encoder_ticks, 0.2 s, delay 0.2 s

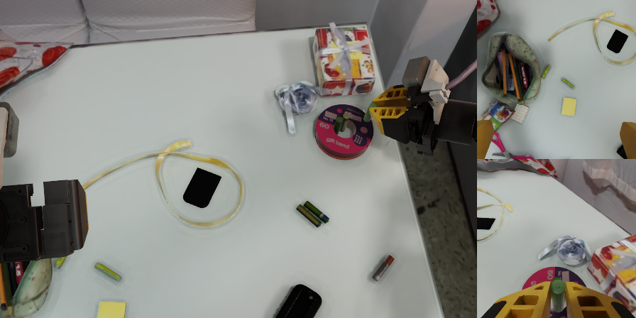R joints -23 125 88 -32 -70 -73, 476 -212 110, 48 82 -31, 87 -48 8, 9. L joints 14 77 97 -84 6 12, 272 228 301, 44 0 -90, 0 -100 0, 94. Camera 60 32 786, 46 -4 -89, -9 -100 0
1786,3473,3045,1684,1252,1213,9,2203,2929,3152,1088,2116,2184,94

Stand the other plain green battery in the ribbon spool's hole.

1810,3467,3025,1748,1276,1297,2,2203,2929,3152,1088,2116,2184,94
